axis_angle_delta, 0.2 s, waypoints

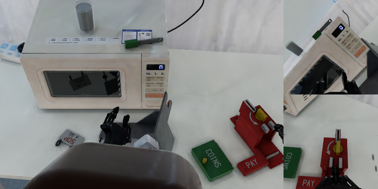R 519 -377 127, 63 44 -64, 58 -82 1, 0. L 483 78 191, 100 -8 -4, -9 -67 -74, 34. Camera -46 -22 939, 63 5 -78, 8 -100 0

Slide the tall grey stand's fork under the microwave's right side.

right position: -0.9 2.1 0.8; rotation: -0.34 -0.91 -0.24 7.2; gripper: 2.4
left position: -1.1 -2.2 -3.7; rotation: 0.97 -0.17 -0.18 7.1; gripper: 3.3
